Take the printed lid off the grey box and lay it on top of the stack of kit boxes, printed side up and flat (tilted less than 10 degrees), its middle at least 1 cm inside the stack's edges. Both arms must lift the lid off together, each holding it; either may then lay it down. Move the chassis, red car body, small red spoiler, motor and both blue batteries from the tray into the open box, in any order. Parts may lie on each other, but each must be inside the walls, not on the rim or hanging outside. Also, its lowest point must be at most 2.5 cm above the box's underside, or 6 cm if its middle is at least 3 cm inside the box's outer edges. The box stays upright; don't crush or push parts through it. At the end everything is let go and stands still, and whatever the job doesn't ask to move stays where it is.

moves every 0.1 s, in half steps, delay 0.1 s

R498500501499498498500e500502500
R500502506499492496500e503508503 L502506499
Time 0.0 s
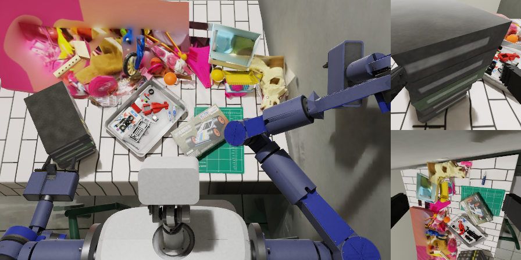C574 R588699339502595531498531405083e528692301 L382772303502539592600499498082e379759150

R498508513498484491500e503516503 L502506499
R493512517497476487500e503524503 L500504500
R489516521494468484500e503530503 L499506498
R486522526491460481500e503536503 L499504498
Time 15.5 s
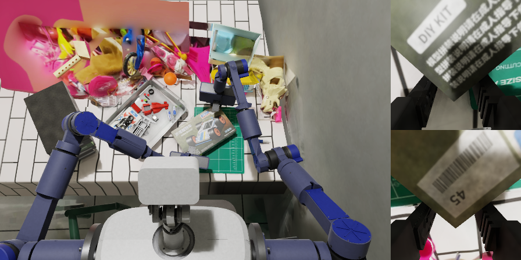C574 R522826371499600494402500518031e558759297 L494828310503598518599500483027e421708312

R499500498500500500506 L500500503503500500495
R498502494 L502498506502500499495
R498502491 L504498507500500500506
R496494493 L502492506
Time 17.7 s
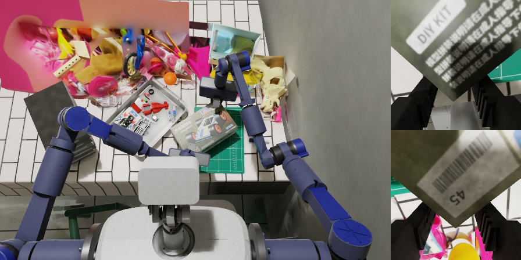C574 R522813371499600496402500518031e562756300 L494816310502598518599501483026e418700313

R496500495 L502498506
R491490492493504501500 L485486508502506499500
R484480490489510502500 L467474511502512499500
R471460488486518505500 L441458517502518499500
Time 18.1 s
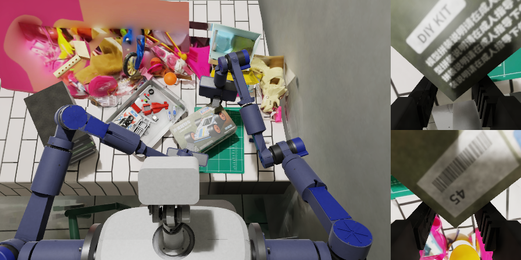C574 R521811371499600493402501521031e561754301 L491814310503598518598501480026e415698314

R461446483481524506500 L422444521502524499500
R456442483480524507500 L416440523502524499500
R454442481478524509500 L416440523502526499500
R455440479480526510500 L416438526502526499500
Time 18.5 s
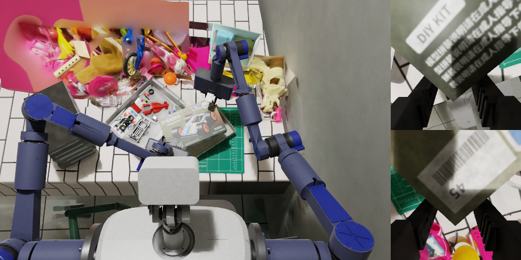C574 R514801368493598480407501538031e555745305 L474803313506598517593501463026e395688317

R453440477481526512500 L417438527502526499500
R450442477481526514500 L419438529502526499500
R449442475481526514500 L419438529502526499500
R449442475481526514500 L420438527500526497500
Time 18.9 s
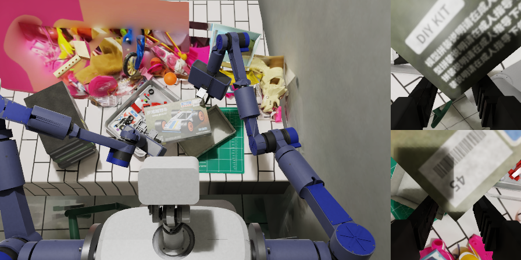C574 R505789363479593469418500557031e551738306 L455791318509598515583501444026e371679314

R446442475482526516500 L422438529500526497500
R444444472485526516500 L423440530503526497500
R442444471486526518500 L426440531502526496500
R442446471485528519500 L427440532500526497500
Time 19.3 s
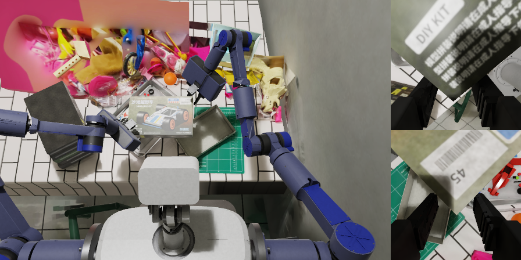C574 R494777358462585464432500573031e546738304 L436778324512598512570500428026e348674305

R441446469485528519500 L429442531500526497500
R438446469487526519500 L431442531502526496500
R437448470489526521500e467528462 L433444533502526496500
R435448469490526522500e469532458 L434444534502526496500
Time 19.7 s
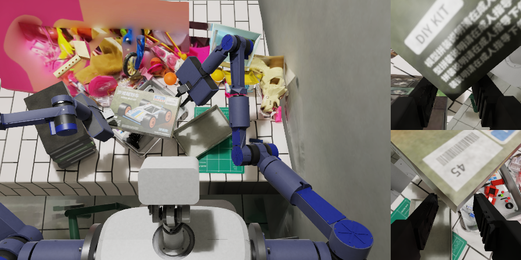C574 R482765351443575466449501586031e537743297 L419767331515598509552500415026e330674293

R435450469490526522500 L435444536502526496500
R433450469491526524500 L438446533500526497500
R430450469493528522500 L440448532500526497500
R430450469493528522500e468532440 L441448530502526496500
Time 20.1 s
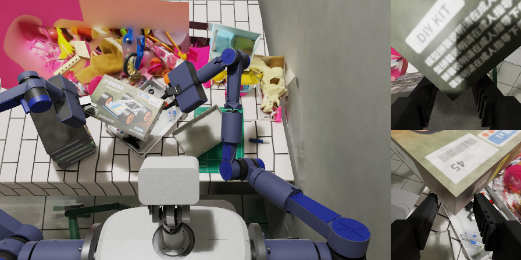C574 R469754345425562475468500595031e529749287 L403755339517598506533500406026e321675285

R457470482496514514500e504532475 L472470517502514496500e488502486
R489494494e520520501 L503492503e499500498
R468478488499512511500 L481476514500512497500
R468478488499514511500e497520476 L481476514500512497500e495500494
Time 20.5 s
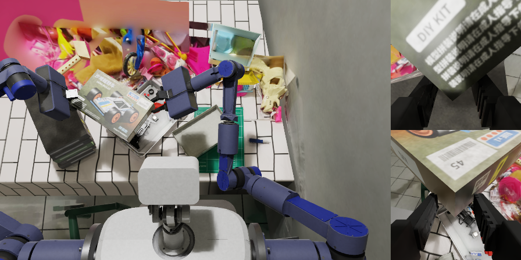C574 R461749341418554482479501598031e528754280 L394749343518598504523500403026e318676282

R457470482498516513500e498526467 L474470515500514497500
R467478489499512508500e501520480 L482476510500512497500e497498497
R489490496e515514502 L501492502e500500500
R468476488499514511500 L482476513500514497500
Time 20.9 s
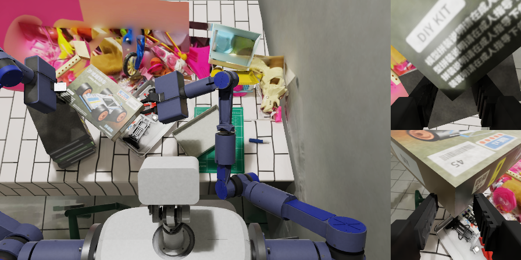C574 R454745338413548489487500599031e526759274 L389744346518598503515501401026e317675281

R446462481499522517500 L465462520500522497500
R446462481499518517500e498526462 L468462518499518496500
R471480491499510508500e515522490 L489478509499510496500
R493498498 L506494500
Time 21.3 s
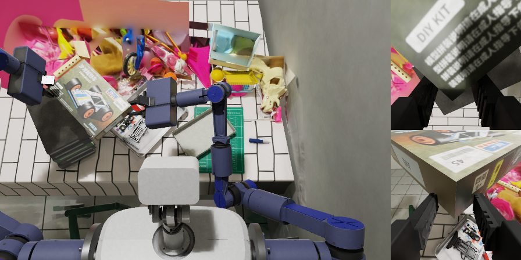C574 R445738335408539499499500600031e525762267 L381738350519598501503500400026e317675280

L509498498
L509498498
L509498498
L509498498
L510500496
L510500496
L509498498
R490504501 L499504498
R480512502 L489512496
R476514503e529516515 L485514498
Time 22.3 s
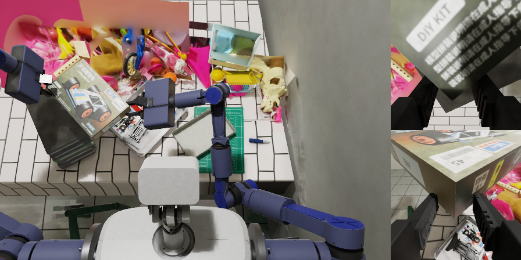C574 R443738334408539500499500600030e527763267 L380738350519598501502501400026e317675280

R477512501e538520522 L485514498
R479514503 L486514499
R477514501 L486514499
R477514501e523508514 L485514498
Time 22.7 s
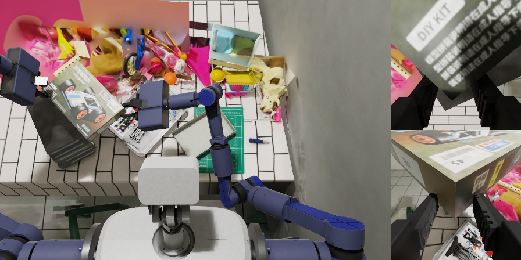C574 R439742334408539500499500600030e531766269 L375741350519598501502501400026e314678278

R481508503e531510520 L489510496
R484510503 L490510498
R480514502 L486512499
R476514500 L485514498
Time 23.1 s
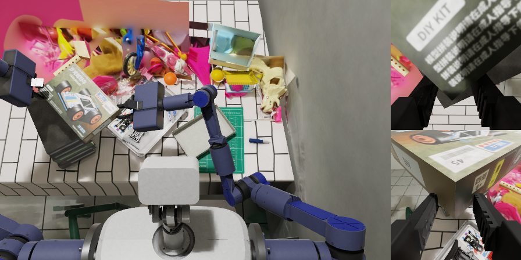C574 R434745334408538499499500600030e534767271 L371744350519598501502501400026e312680276

R476512503e519504515 L483514499
R477512501e526504520 L483514499
R479514503 L485514498
R477514501 L483514499
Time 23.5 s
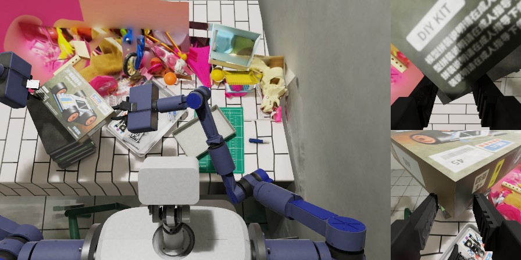C574 R430748334408539499499500600030e536767273 L366747350520598501502501400026e310682274

R483510502 L487510498
R480510502e513500512 L487510498
R477512501e515498517 L485514498
R479514503 L483516499
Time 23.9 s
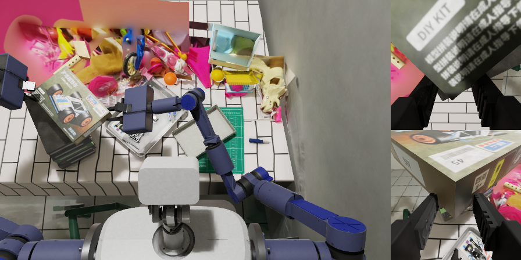C574 R425751334408538499499500600030e537767274 L361750350520598501502501400026e309684273

R476512503 L483514499
R474512501 L482514497
R476512500e506496510 L482516497
R477512501e509496513 L483516499
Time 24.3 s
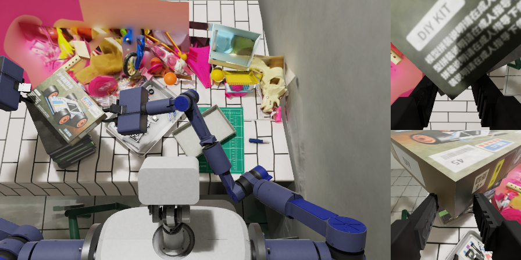C574 R420754334408539499499500600030e536766274 L356753350520598501502501400026e307686271

R484510503 L490510498
R483508502 L490508498
R477512501 L485512498
R476512503e502492511 L483516499
